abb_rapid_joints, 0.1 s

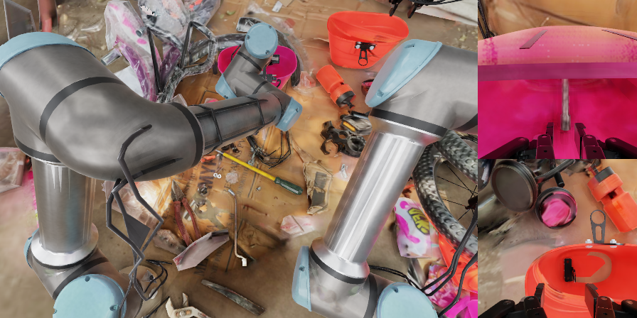R joints 69 -37 29 -82 -90 -12, 816 -475 217, -1 0 -100, 16 99 0, 50. L joints 49 -52 90 -156 -68 -35, 734 -34 93, 57 0 -82, 1 100 1, 28. Camera 84 -6 764, 39 4 -92, 2 -100 -3
T_ROB_R: MoveAbsJ [68.7,-37.5,29.3,-81.6,-90.2,-12.1], vmax, fine, tool0;
T_ROB_R: g_MoveTo 50.0;
T_ROB_L: MoveAbsJ [48.8,-52.2,90.3,-155.7,-67.7,-34.9], vmax, fine, tool0;
T_ROB_L: g_MoveTo 27.7;

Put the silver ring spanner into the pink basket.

T_ROB_L: MoveAbsJ [48.0,-57.5,90.8,-150.6,-67.5,-35.8], vmax, fine, tool0;
T_ROB_L: g_MoveTo 28.4;
